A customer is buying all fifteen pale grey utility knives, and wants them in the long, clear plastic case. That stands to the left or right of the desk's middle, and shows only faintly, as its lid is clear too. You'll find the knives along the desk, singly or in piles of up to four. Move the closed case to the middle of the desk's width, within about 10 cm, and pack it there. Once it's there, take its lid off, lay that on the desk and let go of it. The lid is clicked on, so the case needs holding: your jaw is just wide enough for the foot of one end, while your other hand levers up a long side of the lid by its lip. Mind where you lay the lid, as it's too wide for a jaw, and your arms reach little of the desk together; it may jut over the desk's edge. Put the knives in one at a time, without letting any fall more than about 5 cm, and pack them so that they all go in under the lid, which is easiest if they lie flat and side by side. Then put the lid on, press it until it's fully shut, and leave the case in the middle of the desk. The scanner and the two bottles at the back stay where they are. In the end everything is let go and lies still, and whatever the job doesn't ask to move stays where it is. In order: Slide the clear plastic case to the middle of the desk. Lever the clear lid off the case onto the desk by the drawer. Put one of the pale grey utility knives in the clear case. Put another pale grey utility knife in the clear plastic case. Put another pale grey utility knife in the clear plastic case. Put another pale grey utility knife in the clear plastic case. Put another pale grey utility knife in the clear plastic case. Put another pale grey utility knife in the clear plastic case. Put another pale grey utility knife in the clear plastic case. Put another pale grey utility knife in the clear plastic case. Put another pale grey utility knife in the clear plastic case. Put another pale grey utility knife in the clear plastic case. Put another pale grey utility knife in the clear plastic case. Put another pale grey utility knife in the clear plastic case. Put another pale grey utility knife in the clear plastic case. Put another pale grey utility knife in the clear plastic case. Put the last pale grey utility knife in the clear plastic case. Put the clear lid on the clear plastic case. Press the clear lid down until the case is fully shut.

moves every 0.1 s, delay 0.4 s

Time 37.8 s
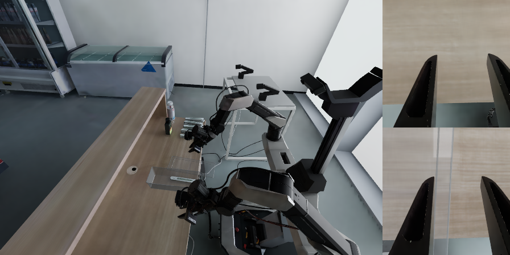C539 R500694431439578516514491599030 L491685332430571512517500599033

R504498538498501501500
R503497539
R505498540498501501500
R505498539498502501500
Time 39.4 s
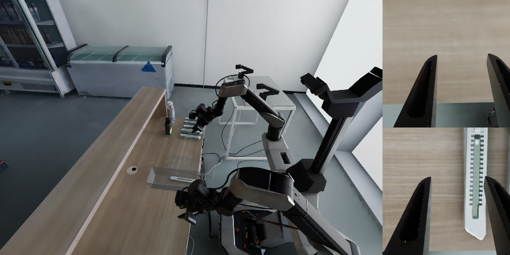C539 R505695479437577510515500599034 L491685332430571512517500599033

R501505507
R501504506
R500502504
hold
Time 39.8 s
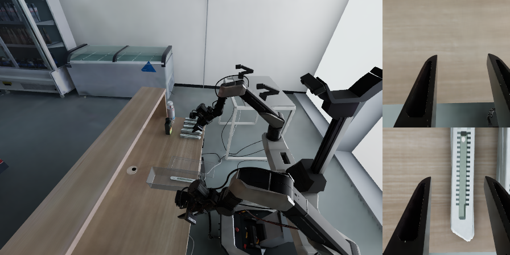C539 R506697483437577510515500599034 L491685332430571512517500599033

hold
hold
hold
R502512499499501500500
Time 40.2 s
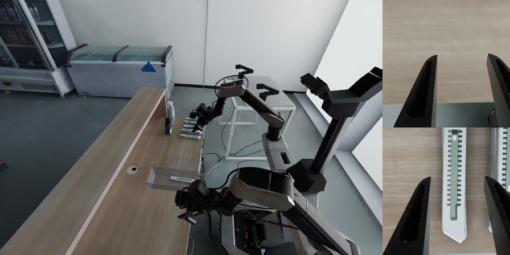C539 R506698485437577510515500599034 L491685332430571512517500599033

R504522499499503500500
R507533498499503499500
R509540497499502498500
R508536498
R506530498
R504517498499501498466
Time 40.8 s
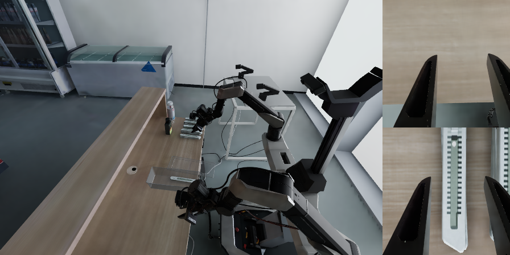C539 R505701485435575511517500599034 L491685332430571512517500599033

R503508498499501499466
R500502499500500500479
R500501499500500500479
R500501499500500500479
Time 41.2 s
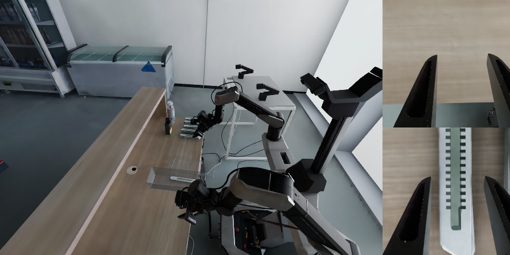C539 R508713485436576511518501598028 L491685332430571512517500599033

R499483494
R499466490
R494457472
R487455458501500503490
R488465451500498502490
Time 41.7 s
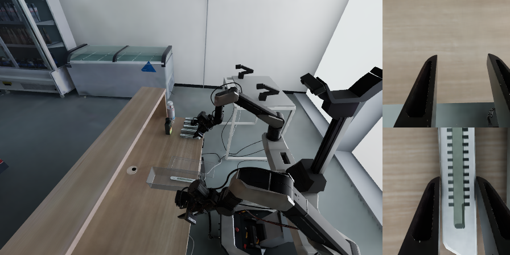C539 R508714485437577511518501598022 L491685332430571512517500599033

R491473454499497502490
R493478462
R493482462
R493486459499498501490
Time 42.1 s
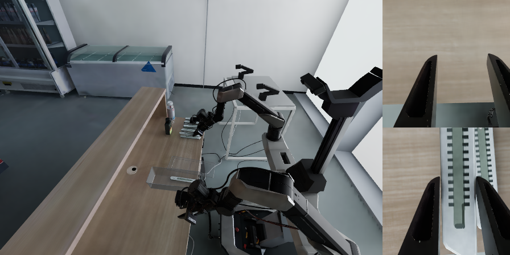C539 R507702475438577512520501598022 L491685332430571512517500599033

R492488457498498501490
R493490458498498501490
R493492458497498501490
R494494458497498500490
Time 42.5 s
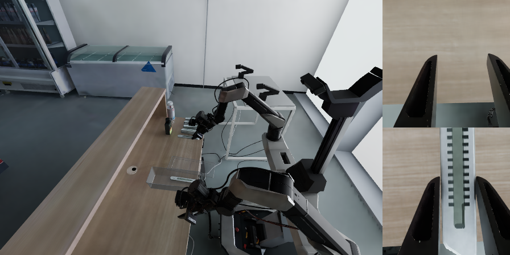C539 R505697461438578511519502598022 L491685332430571512517500599033

R494495458498498500490
R494496457498498501490
R495498457497498500490
R496499458497498499490
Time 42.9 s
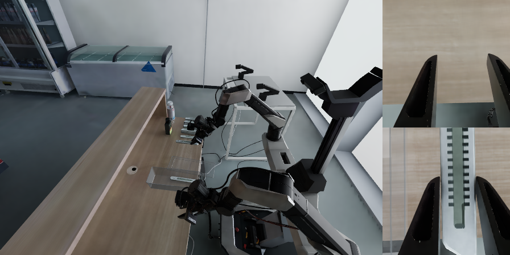C539 R503694446438578508518505598022 L491685332430571512517500599033

R495498458
R495498458498498500490
R496499457497497500490
R496499458497498500490
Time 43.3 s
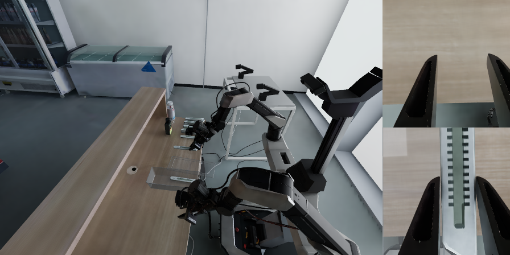C539 R501693431438578504517508598022 L491685332430571512517500599033

R496499459
R496499458498498500490
R496499457497498500490
R496500458497498500490
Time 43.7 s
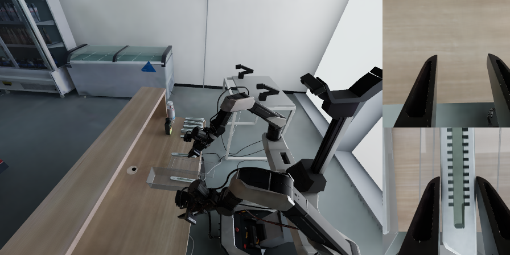C539 R499692416439579501516512598022 L491685332430571512517500599033

R496500458
R497501460498499500490
R498501464
R499502473499498500490
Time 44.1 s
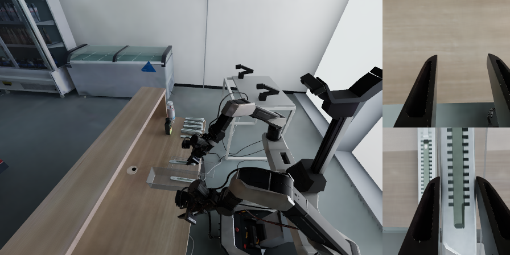C539 R498692403439579498515515598022 L491685332430571512517500599033

R498505479
R498507483
R499507485
R500507487499500499490
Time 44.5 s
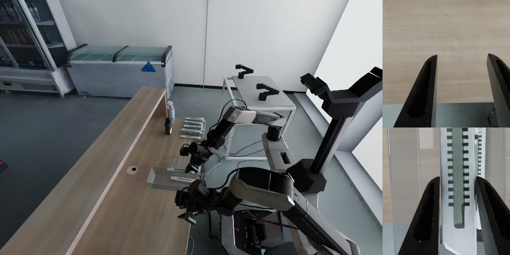C539 R496691388439579495514517597022 L491685332430571512517500599033

R500505489
R499504491
R500503491
R500503490
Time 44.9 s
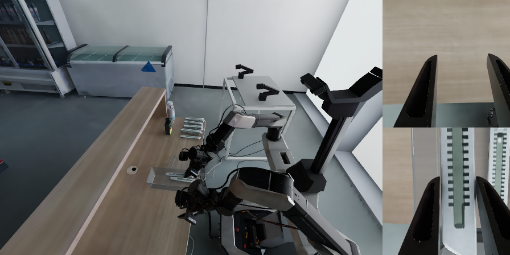C539 R495693383439579494513518597022 L491685332430571512517500599033

R500503491
R500502494
R501501497
hold
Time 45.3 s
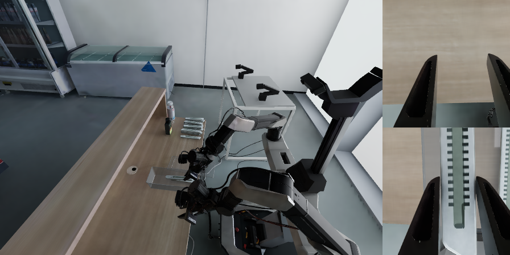C539 R495695380440580493514518597022 L491685332430571512517500599033

R500498498
R501498499
R500498499
R501499499
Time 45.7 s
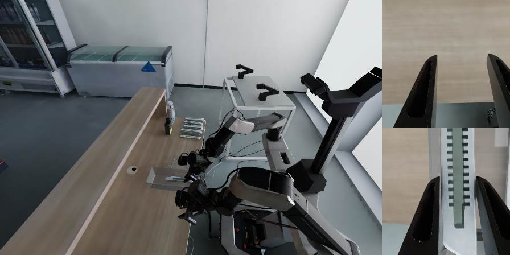C539 R495696378440580493513518597022 L491685332430571512517500599033

hold
hold
hold
hold
hold
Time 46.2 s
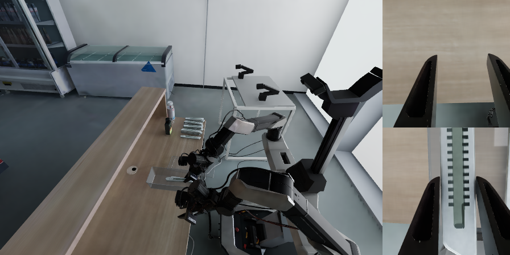C539 R495696378440580494514518597022 L491685332430571512517500599033

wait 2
R499508499500502501490
R499517499501504502490
R501529498
R503540498
R503536500
R502529502
R500516502500500500514
R499507501500500500505
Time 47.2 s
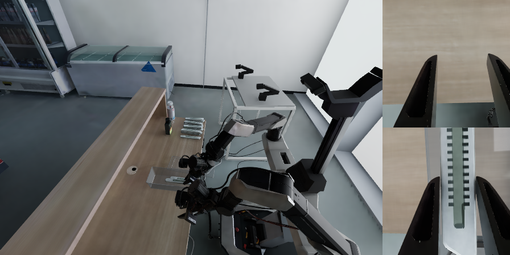C539 R494701378438578496517518597022 L491685332430571512517500599033

hold
hold
hold
hold
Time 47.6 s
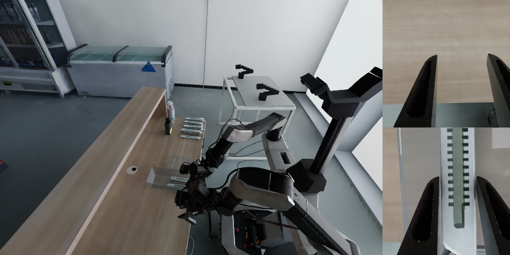C539 R496711377439579496517517597026 L491685332430571512517500599033

hold
R499483502
R500465502
R499452507
R497445511
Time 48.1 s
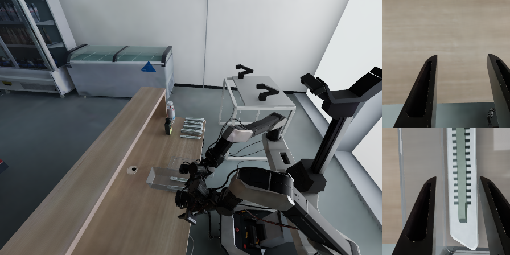C539 R495710377438578496517518597027 L491685332430571512517500599033

R499462525500500502500
R499480536501500502500
R501492536
R502496537502502500500
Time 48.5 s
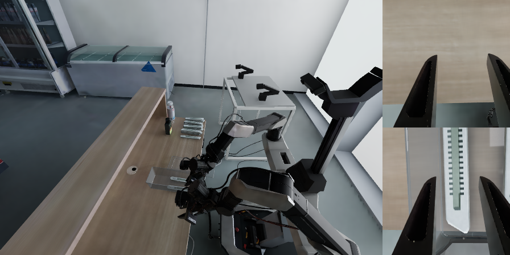C539 R496701379440580497517516597027 L491685332430571512517500599033

R503496537
R503495538502501500500
R502495541
R502495540502501501500
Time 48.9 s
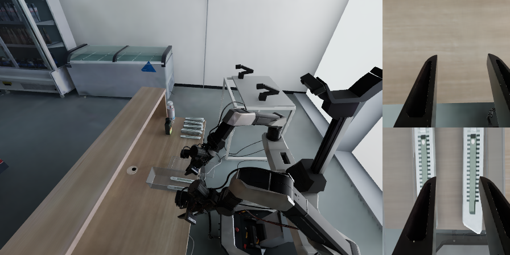C539 R496695390438579498517515597027 L491685332430571512517500599033

R503496539
R503497540
R503497541502501500500
R503497541
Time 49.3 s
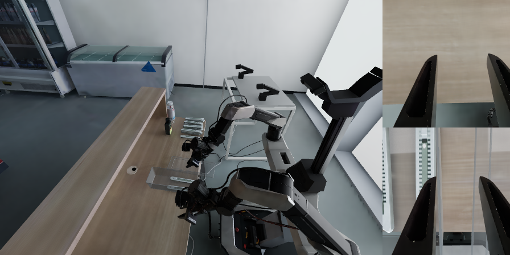C539 R498695404438579500517513598027 L491685332430571512517500599033

R503497539502501501504
R503497540
R504498540502501500500
R503497541
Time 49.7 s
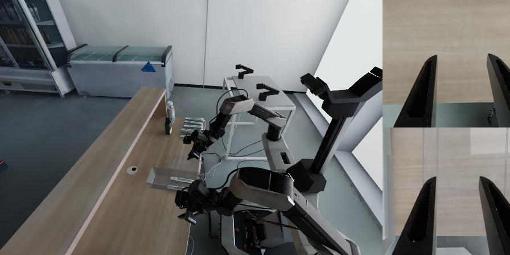C539 R499695418438579502517510598027 L491685332430571512517500599033

R503497541502501501500
R503498540
R504499540502502500500
R504498541
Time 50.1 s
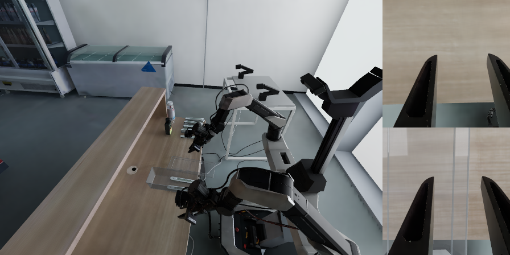C539 R500695430438578504517508598030 L491685332430571512517500599033

R504498539502501500500
R504498541
R504498540502501501500
R504499541
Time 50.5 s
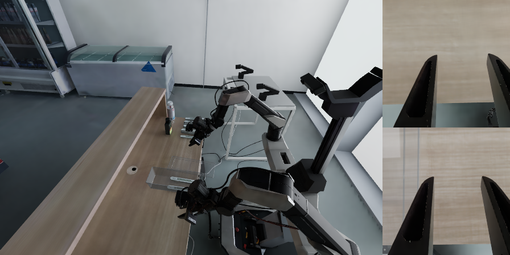C539 R501694444438578506517506598030 L491685332430571512517500599033

R505500540502502500500
R505501540
R504501537
R503501526
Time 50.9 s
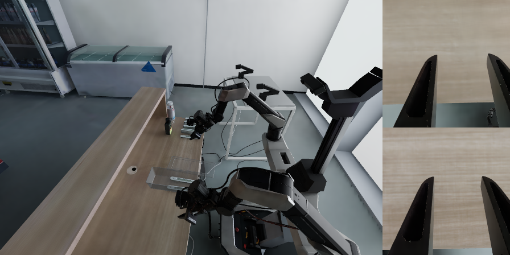C539 R502694460437577508517503599030 L491685332430571512517500599033

R503505519501501500505
R502507516501500501505
R502509515
R504510515
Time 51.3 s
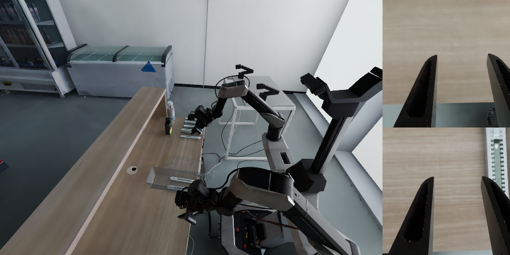C539 R504694474437577510518502598030 L491685332430571512517500599033

R504509511
R503507509
R502506508
R502506508
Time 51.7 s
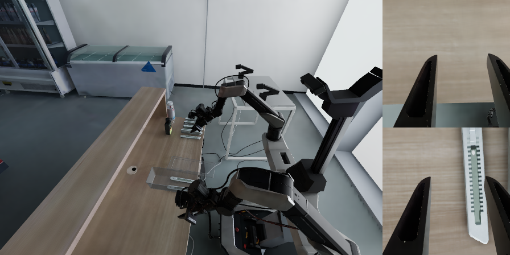C539 R504695480436576511518501598035 L491685332430571512517500599033

R502506508
R501505507
R501503505
R500502502
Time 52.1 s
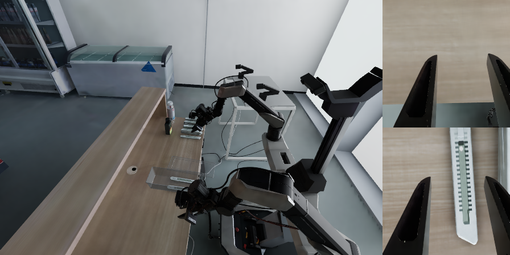C539 R505698483436576511518501598035 L491685332430571512517500599033

hold
hold
R504512501501498499500
R507524501501497499500
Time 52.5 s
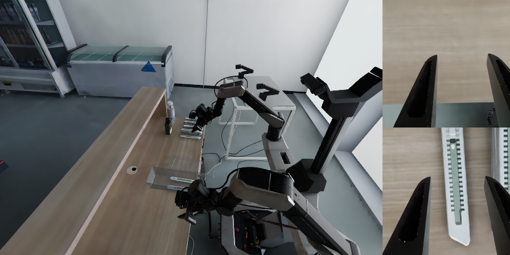C539 R505699485437577511519501598035 L491685332430571512517500599033

R511536501500497498500
R514545500499497497500
R511533500499498497500
R508527500
R504522500
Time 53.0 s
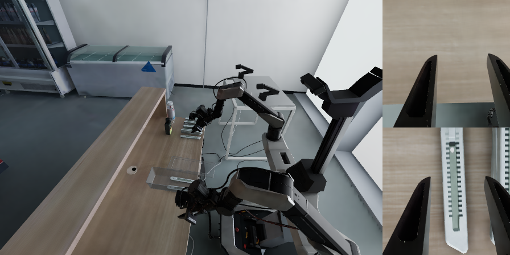C539 R505702485435575511516500599035 L491685332430571512517500599033

R502514500500500500465
R503509500500500499465
R502503500500500499479
R502503500500500499479
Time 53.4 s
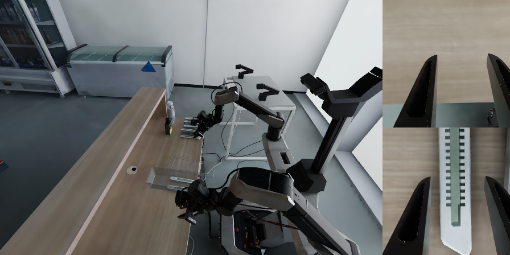C539 R508714485437577509514500599035 L491685332430571512517500599033

R501502500500500500479
R501485496
R500469492
R496459475
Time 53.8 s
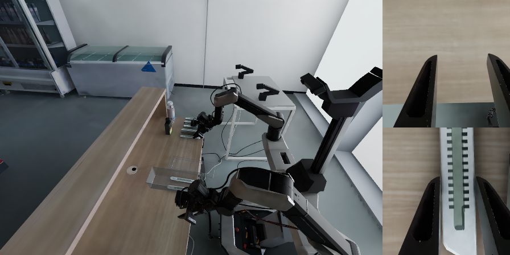C539 R508715485436576509513500599022 L491685332430571512517500599033

R487453461501499503490
R487461453500498503490
R490468456
R493474463
R493479463
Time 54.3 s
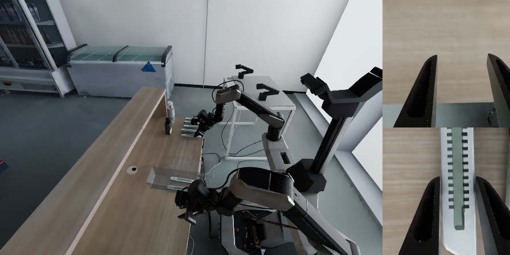C539 R509710483439579510515500599022 L491685332430571512517500599033

R492483460
R492486460
R492488458
R493491458500499501490
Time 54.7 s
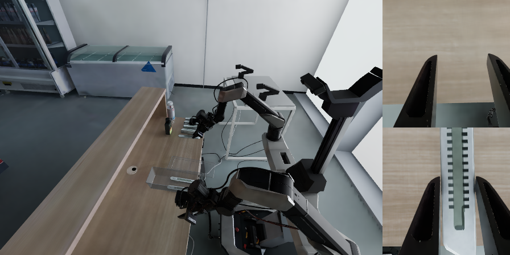C539 R506699466438578509515500599022 L491685332430571512517500599033

R493493458
R493495457
R494496457499499500490
R495498458
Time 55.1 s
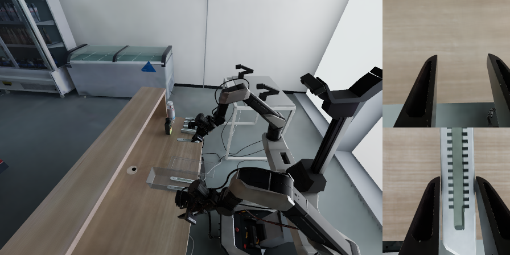C539 R504696453438578510515499599022 L491685332430571512517500599033

R495498457
R495498457500500500490
R495498457
R495498457
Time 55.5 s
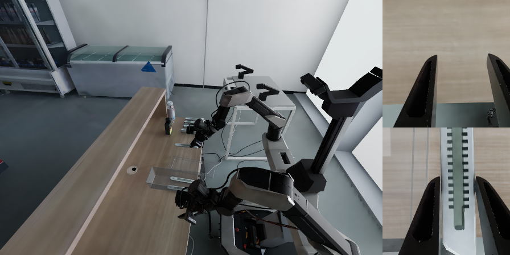C539 R502694438438578510515500599022 L491685332430571512517500599033

R495499457
R496499458
R496499457499500500490
R496499457
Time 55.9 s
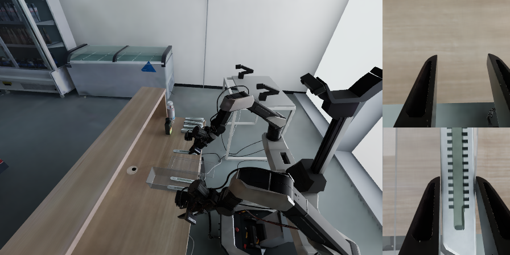C539 R500693424439578510516500599022 L491685332430571512517500599033

R495499458
R496501459
R497502463
R498502467
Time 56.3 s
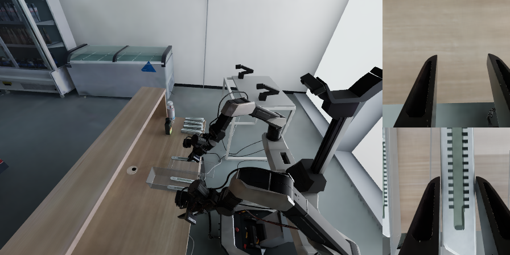C539 R499693410439579511517500599022 L491685332430571512517500599033

R499502474
R499504480
R499506485
R499507487
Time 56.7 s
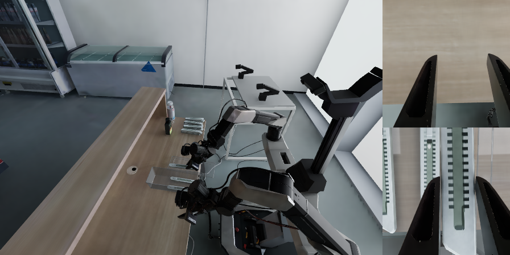C539 R497693397439579510517500599022 L491685332430571512517500599033

R500506489500500500490
R500504489
R500503490
R499503490
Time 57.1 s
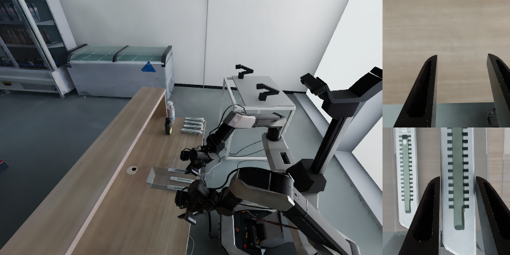C539 R496694390439579510516500599022 L491685332430571512517500599033

R499503490
R500502492
R501501495
R501499497
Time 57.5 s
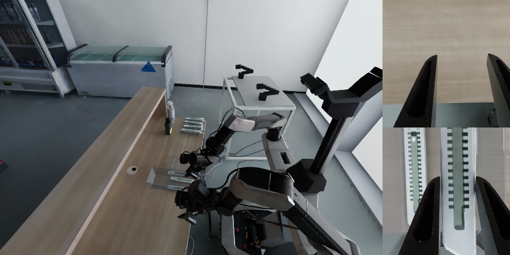C539 R496696387439579510516500599022 L491685332430571512517500599033

R500498498
R500498498
R500498498
R501498498
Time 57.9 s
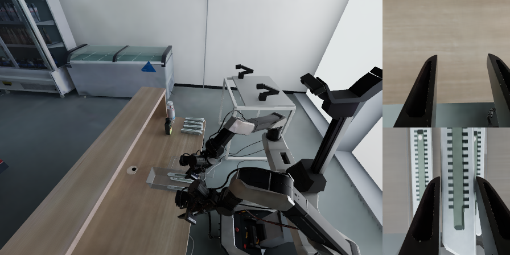C539 R496697386440579510516500599022 L491685332430571512517500599033

R501498498
hold
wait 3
R499508498
R498517497500500501490
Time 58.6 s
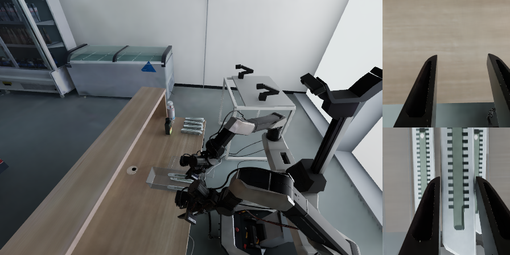C539 R496697385439579510516500599022 L491685332430571512517500599033

R499527497
R502535499
R503532501
R502527501
R501515501501500499514
R500506501500500500505
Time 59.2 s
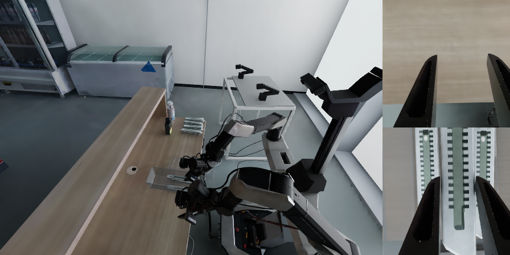C539 R495702384438578510517501599022 L491685332430571512517500599033

R499501501
R499500502
R498499502
R498499501
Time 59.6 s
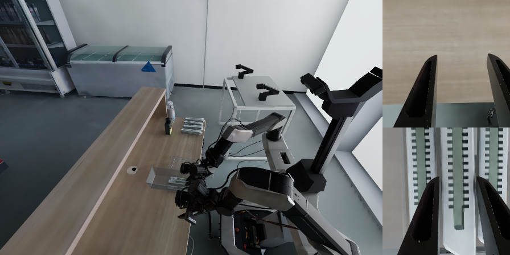C539 R496711384439579510517500599026 L491685332430571512517500599033

hold
R499482501
R500466501
R498453506
R497449511
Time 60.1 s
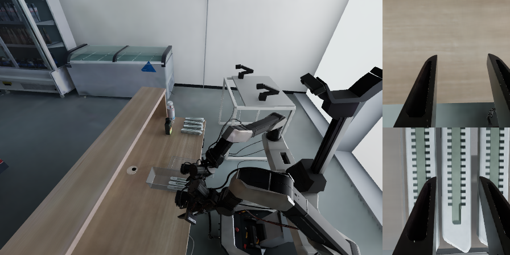C539 R496711384439578510517500599027 L491685332430571512517500599033

R500466524
R501482536
R501493534
R502497535
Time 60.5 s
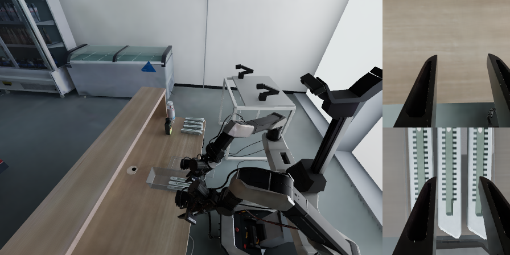C539 R497701385439579510516499599027 L491685332430571512517500599033

R503497535
R504497536
R502495540500502501500
R502496541
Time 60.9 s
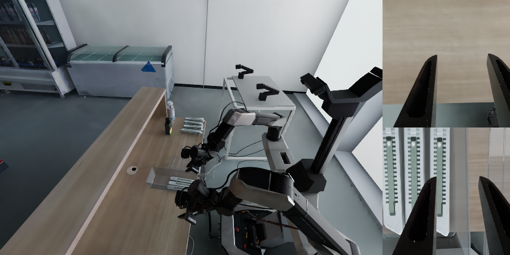C539 R497694395438578510516500599027 L491685332430571512517500599033

R504498539
R503498540
R503498540
R503498539
